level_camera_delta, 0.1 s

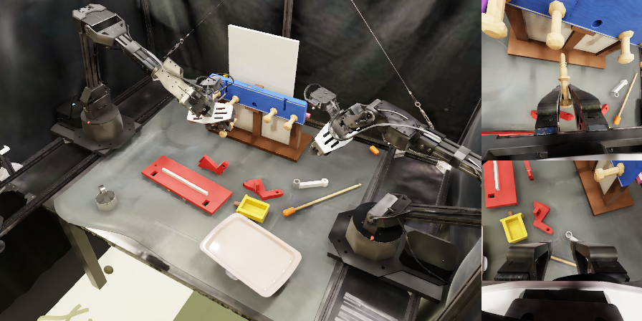R 197 641 745, -39 82 43, 72 -2 70, 24. L -46 733 945, 45 79 41, 88 -31 -37, 12. Camera 855, 0 68 74, 100 0 0

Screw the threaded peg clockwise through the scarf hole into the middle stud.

R500500500500500500501 L535463493500510488488
